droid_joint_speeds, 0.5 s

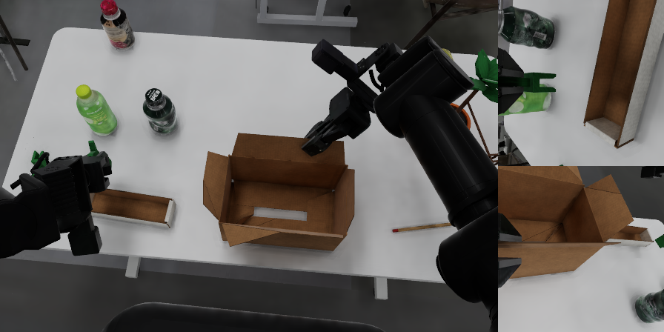R joints -64 -12 63 -36 -9 26 89, 508 -64 172, -38 57 -73, 88 0 -47, 16. L joints -37 74 -74 -114 -80 -2 -50, 430 353 136, 63 16 -76, -25 97 0, 10. Camera 140 4 896, 39 6 -92, 15 -99 0

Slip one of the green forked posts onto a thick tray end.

[0.49, -0.95, -0.50, -1.73, -0.40, 0.77, -0.66, 0.80, 0.26, -0.27, 0.04, -0.23, -0.39, -0.12, -0.21, 1.00]
